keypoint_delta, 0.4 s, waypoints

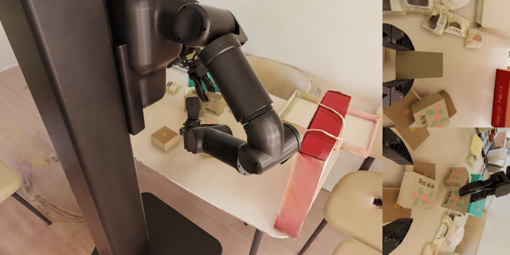R 41 772 907, 17 56 81, 98 -15 -10, 99. L 81 777 1134, 40 83 -39, -55 -12 -82, 51. Camera 905, 0 65 76, 100 0 0

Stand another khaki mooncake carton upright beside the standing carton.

R493517501517482515506501492 L497516501505509517500501511
